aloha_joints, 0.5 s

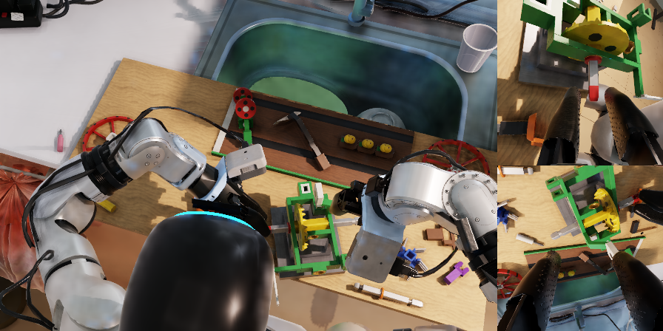R joints -118 -97 98 -21 13 -47 67, 215 -142 191, 21 24 -95, 7 96 26, 48. L joints -65 48 -44 -6 -89 73 -23, 221 -17 100, -18 -77 -61, -81 -23 53, 23. Camera -90 -50 860, 47 8 -88, 16 -99 0
[-1.127, 0.839, -0.774, -0.102, -1.554, 1.266, -0.398, 0.29, -2.067, -1.693, 1.705, -0.360, 0.225, -0.823, 1.176, 0.62]

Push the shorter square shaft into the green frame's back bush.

[-1.177, 0.933, -0.775, -0.104, -1.525, 1.292, -0.529, 0.30, -1.896, -1.859, 1.907, -0.180, 0.535, -0.665, 1.296, 0.64]
